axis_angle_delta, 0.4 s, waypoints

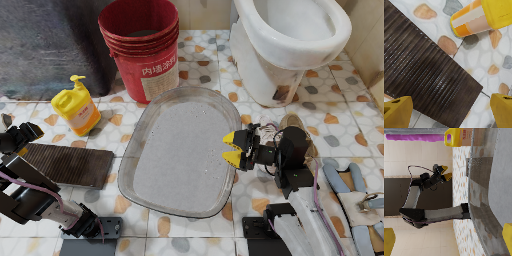R 173 -139 258, 25 97 -8, 3 -9 -100, 94. L 227 495 205, 51 -13 -85, 52 -74 43, 71. Camera -159 -40 856, 56 1 -83, 0 -100 -1

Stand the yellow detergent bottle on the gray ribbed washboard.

right position: 0.0 0.0 0.0; rotation: -0.09 1.00 0.01 0.1; gripper: 9.4
left position: 5.6 -1.4 4.7; rotation: 0.56 0.14 -0.82 34.0; gripper: 7.2
